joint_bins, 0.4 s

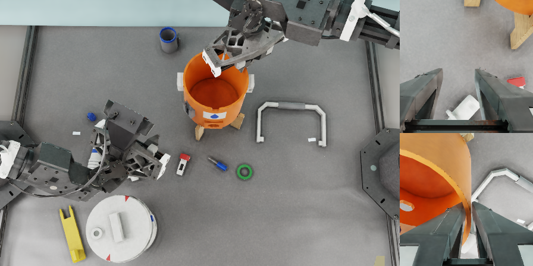R joints -21 13 -4 -1 81 36, 173 -84 190, -1 1 -100, 52 -86 -1, 4. L joints -14 3 38 60 54 -116, 58 102 95, 63 -33 -70, -47 -88 0, 28. Camera -145 -12 810, 28 1 -96, 2 -100 0

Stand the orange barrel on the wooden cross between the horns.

128 128 128 128 128 128 0 128 128 128 128 128 128 110
